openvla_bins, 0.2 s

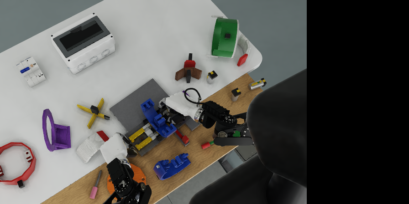R 33 51 1231, -74 60 30, -63 -78 2, 5, tips -108 121 149, -121 155 165, -106 114 121, -122 112 104, -143 110 95. L -80 142 1220, 54 -18 82, -65 -70 28, 1, tips 49 123 185, 51 162 195, 52 125 145, 71 130 131, 93 133 126. Camera 1173, 0 -42 -91

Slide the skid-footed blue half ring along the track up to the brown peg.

128 128 128 128 128 128 7 128 128 128 128 128 128 128 128 128 128 128 128 128 128 128 130 127 128 128 128 128 10 128 128 128 128 128 128 128 128 128 128 128 128 128 128 128
